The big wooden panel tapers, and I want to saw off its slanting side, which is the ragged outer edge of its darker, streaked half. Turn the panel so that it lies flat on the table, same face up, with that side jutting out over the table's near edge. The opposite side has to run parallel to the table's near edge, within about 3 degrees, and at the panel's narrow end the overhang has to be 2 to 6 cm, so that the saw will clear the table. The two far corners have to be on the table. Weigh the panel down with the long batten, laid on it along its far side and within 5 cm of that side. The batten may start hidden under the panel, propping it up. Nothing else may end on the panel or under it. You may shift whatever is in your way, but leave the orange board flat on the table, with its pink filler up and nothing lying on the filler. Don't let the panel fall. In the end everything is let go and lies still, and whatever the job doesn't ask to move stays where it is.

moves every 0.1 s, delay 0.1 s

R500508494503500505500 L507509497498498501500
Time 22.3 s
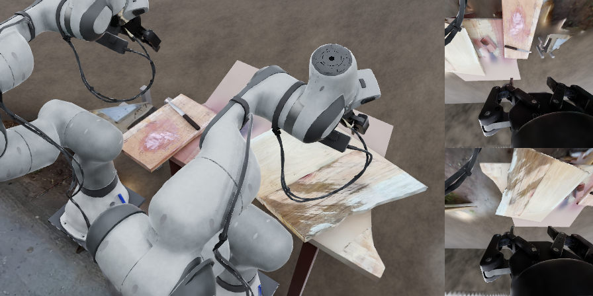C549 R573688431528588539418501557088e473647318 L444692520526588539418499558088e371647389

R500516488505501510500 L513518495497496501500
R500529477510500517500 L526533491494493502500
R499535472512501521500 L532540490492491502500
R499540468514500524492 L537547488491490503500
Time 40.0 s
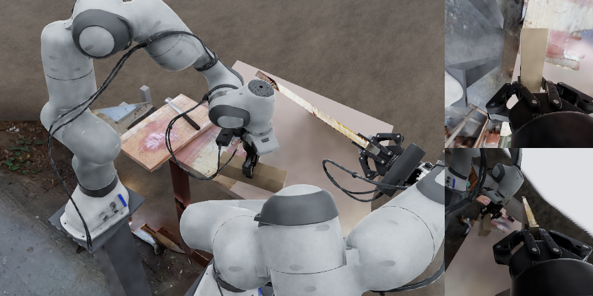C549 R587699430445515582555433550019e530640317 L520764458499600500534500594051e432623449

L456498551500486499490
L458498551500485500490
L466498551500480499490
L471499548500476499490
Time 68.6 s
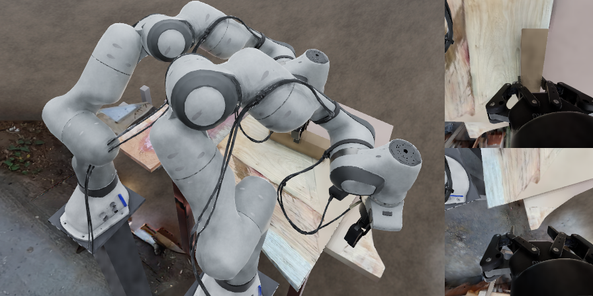C549 R593749386500600501578500563088e488627396 L570771496500600500555500584051e462657482

L504499505499505500490
L503503503
L502503502
hold
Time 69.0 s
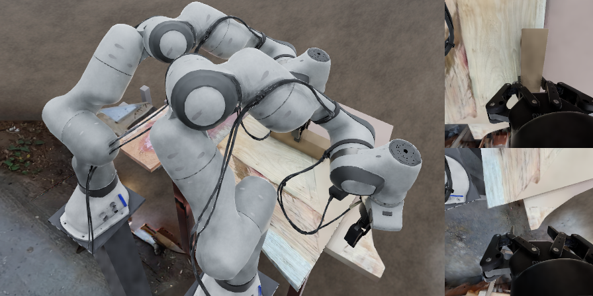C549 R593749386500600501578500563088e488627396 L571772498499600499558501581052e462659482

hold
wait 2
L501501500500500499525
L501502500500500499525
L501502500500500499525
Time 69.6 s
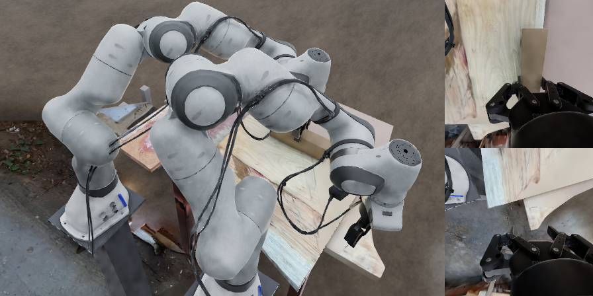C549 R593749386500600501578500563088e488627396 L571773497500600500559500581057e462659482

L500501500500499500519
L499498500501499500510
L499498500
L499487499
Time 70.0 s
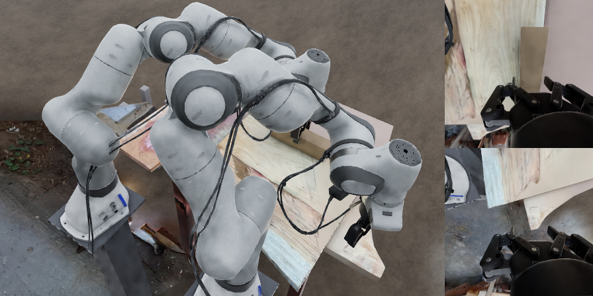C549 R593749386500600501578500563088e488627396 L571773497500600500558500581077e462658482

L500477500
L499458500
L498450499
L498456499
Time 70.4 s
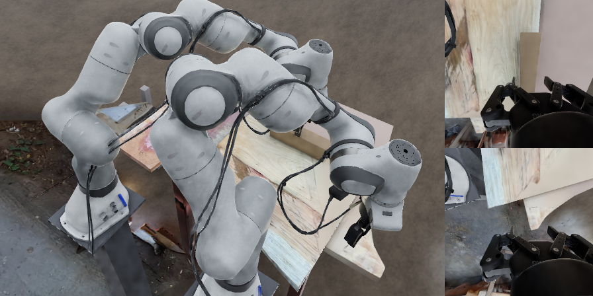C549 R593749386500600501578500563088e488627396 L572758498501600501558499581077e460654480

L498468499
L500488499
L500497499
L500502499
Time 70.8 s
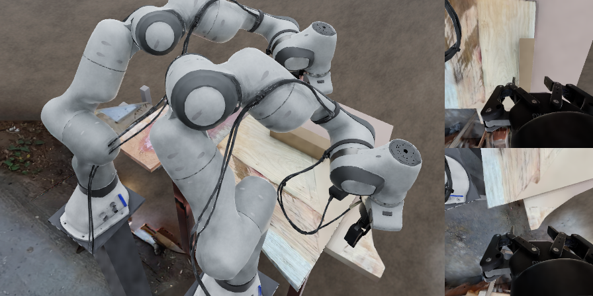C549 R593749386500600501578500563088e488627396 L571750498500600501558499581077e457650479

hold
hold
hold
hold
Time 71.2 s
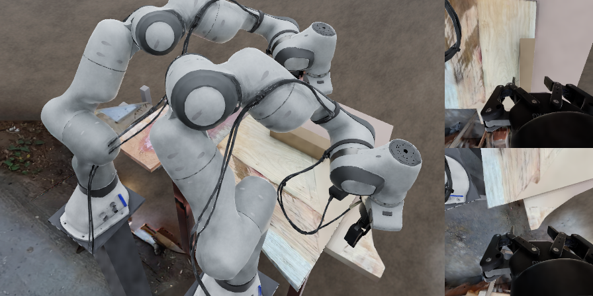C549 R593749386500600501578500563088e488627396 L571750498500600500558500581077e457650479

hold
hold
hold
hold
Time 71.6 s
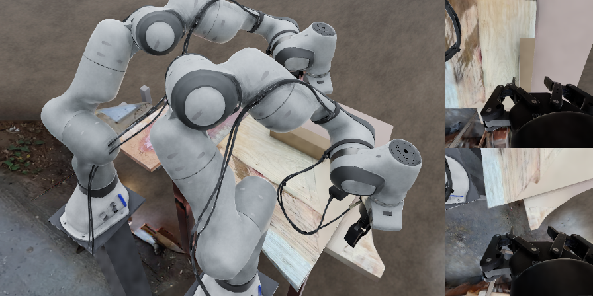C549 R593749386500600501578500563088e488627396 L571750498500600500558500581077e457650479

hold
hold
hold
hold
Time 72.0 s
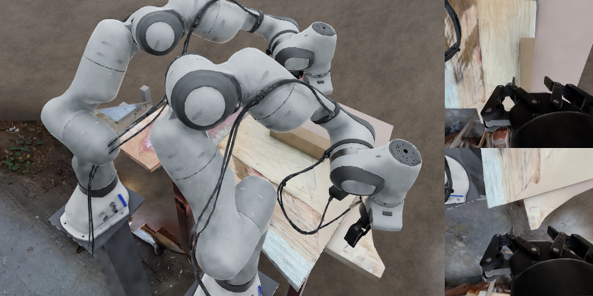C549 R593749386500600501578500563088e488627396 L571750498500600500558500581077e457650479

done
